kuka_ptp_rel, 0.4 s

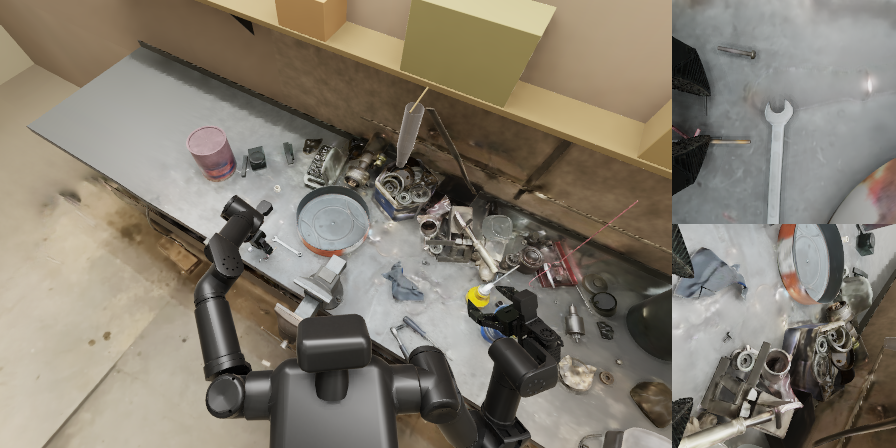R joints 22 -24 -71 -152 6 74 96, 267 -453 283, 77 26 -58, 36 -93 5, 95. L joints 85 160 52 -41 86 57 -37, 563 269 14, 0 -13 -99, -55 -83 10, 36. Camera -48 -15 1302, 49 -1 -87, -4 -100 -1

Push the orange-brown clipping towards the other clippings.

L: PTP_REL {A1 -0.84, A2 -0.89, A3 0.78, A4 -2.56, A5 1.32, A6 0.88, A7 2.38}
L: GRIP(34.4)
